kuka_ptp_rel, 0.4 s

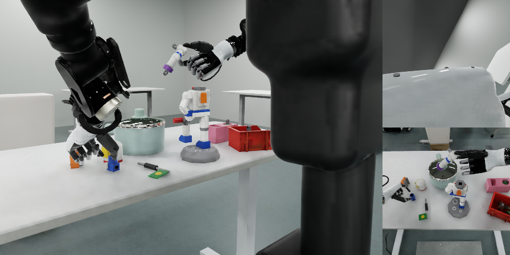R joints 80 -37 9 78 35 11 -32, 435 -5 320, 25 87 43, 46 28 -84, 26, tips -67 134 179, -67 174 195, -65 125 142, -84 131 131, -103 137 119. L joints -58 48 11 -87 50 31 11, 443 232 43, 20 -74 -64, 97 26 1, 44, tips 38 107 195, 41 183 210, 45 124 155, 66 127 146, 87 134 139. Camera -271 556 254, 75 -64 -18, -65 -76 0

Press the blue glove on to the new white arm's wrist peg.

R: PTP_REL {A1 0.13, A2 0.23, A3 -0.05, A4 -0.19, A5 0.07, A6 0.00, A7 -0.14}
R: GRIP(0.0)
L: PTP_REL {A1 1.74, A2 -3.73, A3 0.07, A4 3.40, A5 0.08, A6 1.33, A7 -0.57}
L: GRIP(50.5)
